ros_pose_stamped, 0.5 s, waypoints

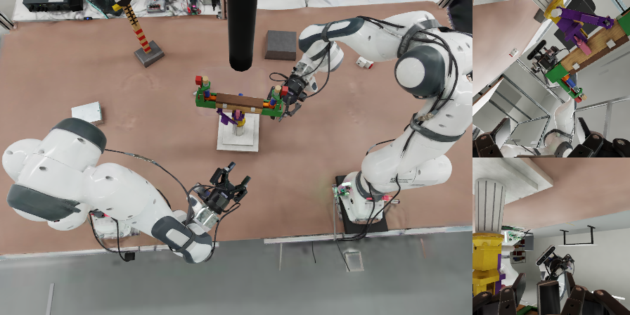R 278 -163 209, -75 62 -23, -64 -77 -2, 54. L 51 -20 262, 74 -67 11, 42 58 70, 84. Camera -177 11 1164, 29 -1 -96, -6 -100 0
right_pose: {position: {x: 0.2784, y: -0.1628, z: 0.2090}, orientation: {x: -0.740, y: 0.259, z: 0.581, w: 0.217}}
right_gripper: {position: 0.0538}
left_pose: {position: {x: 0.0510, y: -0.0197, z: 0.2616}, orientation: {x: 0.458, y: 0.484, z: 0.015, w: 0.745}}
left_gripper: {position: 0.0837}

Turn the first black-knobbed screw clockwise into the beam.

right_pose: {position: {x: 0.2746, y: -0.1620, z: 0.2133}, orientation: {x: -0.626, y: 0.466, z: 0.494, w: 0.382}}
right_gripper: {position: 0.0542}
left_pose: {position: {x: 0.0510, y: -0.0196, z: 0.2616}, orientation: {x: 0.459, y: 0.485, z: 0.017, w: 0.745}}
